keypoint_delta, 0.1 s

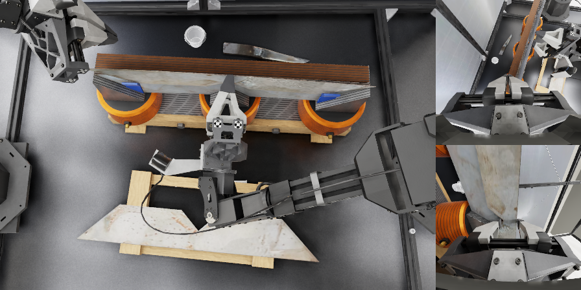R 8 600 265, 6 -17 98, 2 -98 -18, 43. L -176 541 323, 61 75 24, 28 8 -96, 0. Camera 805, -1 97 26, 100 1 0

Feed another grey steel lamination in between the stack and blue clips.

R501508500503488497500514503 L500500500
